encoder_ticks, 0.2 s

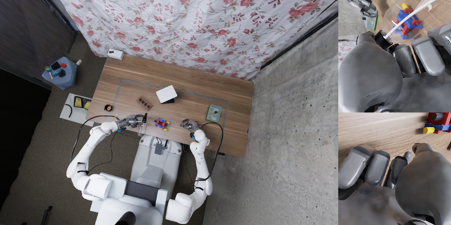R joints -51 -36 -13 -122 -22 -60 59, 476 -145 100, -22 74 -63, -69 34 64, 10, tips -23 -160 231, -22 -177 230, 0 -139 141, 17 -145 132, 34 -150 121. L joints 74 50 -12 -130 -57 57 -10, 421 146 176, 0 -99 -16, 47 14 -87, 49, tips -46 140 236, -46 202 235, -8 139 139, 10 147 132, 30 150 125. Camera 310 -83 1305, 19 5 -98, 25 -97 0
1470,1641,1903,655,1794,1368,2720,10,-23,-160,231,-22,-177,230,0,-139,141,17,-145,132,34,-150,121,2892,2617,1914,571,1395,2700,1937,49,-46,140,236,-46,202,235,-8,139,139,10,147,132,30,150,125

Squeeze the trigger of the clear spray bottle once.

1470,1641,1903,655,1794,1368,2720,10,-23,-160,231,-22,-177,230,0,-139,141,17,-145,132,34,-150,121,2943,2593,1872,549,1414,2677,1969,0,-46,140,236,-46,202,235,-8,139,139,10,147,132,30,150,125
